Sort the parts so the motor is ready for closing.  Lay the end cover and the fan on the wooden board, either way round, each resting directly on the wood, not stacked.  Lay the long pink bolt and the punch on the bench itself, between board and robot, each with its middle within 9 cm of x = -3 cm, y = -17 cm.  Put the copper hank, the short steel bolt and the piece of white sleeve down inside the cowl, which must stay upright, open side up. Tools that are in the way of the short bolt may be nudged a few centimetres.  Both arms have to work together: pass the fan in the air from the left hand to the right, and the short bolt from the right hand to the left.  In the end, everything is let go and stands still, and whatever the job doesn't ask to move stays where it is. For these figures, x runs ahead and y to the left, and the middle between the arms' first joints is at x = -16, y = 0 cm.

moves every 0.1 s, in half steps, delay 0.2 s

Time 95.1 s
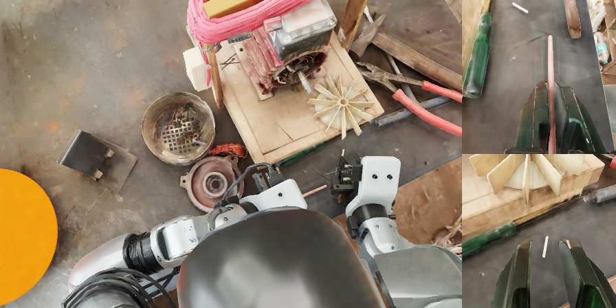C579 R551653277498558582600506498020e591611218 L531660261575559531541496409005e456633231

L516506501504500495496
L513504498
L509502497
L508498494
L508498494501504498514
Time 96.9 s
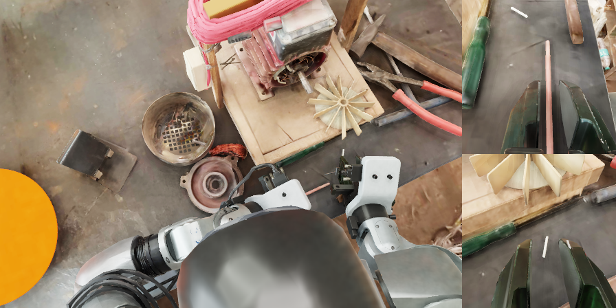C579 R551653277498558582600506498020e591611218 L533662261576556533541497409016e457634230

hold
L489476496498502499500
L476454495496504499500
L449454495496502501500
L432468497497498501500
L423476499497498501500
L456478499
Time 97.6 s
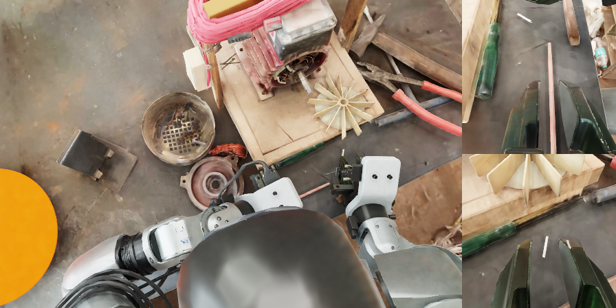C579 R551653277498558582600506498020e591611218 L525656261575558532541497409016e452630229

L458478501499500497500
L444480505500498500500
L422482509499494504500
L450484507
L455484509499496502540
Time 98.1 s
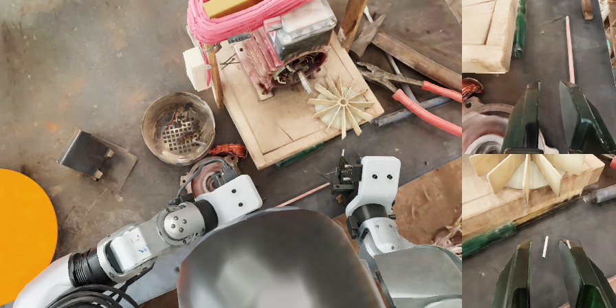C579 R551653277498558582600506498020e591611218 L511653261572561533544497410016e442621222

L453484508501496503540
L443488509500494506526
L455488511501494503507
L463490511501494503500
L468492509
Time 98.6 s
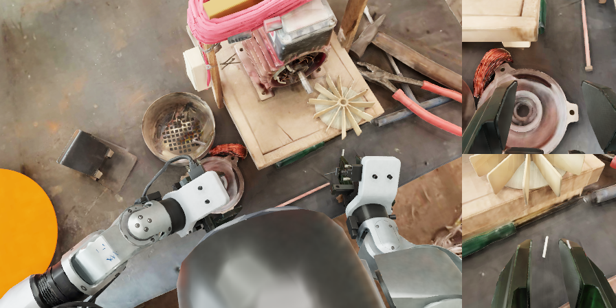C579 R551653277498558582600506498020e591611218 L500651263570563535546498411055e438612215

L472494508499496502500
L474496509501496503500
L479496508501494503500
L479496508
L479496506499496502500
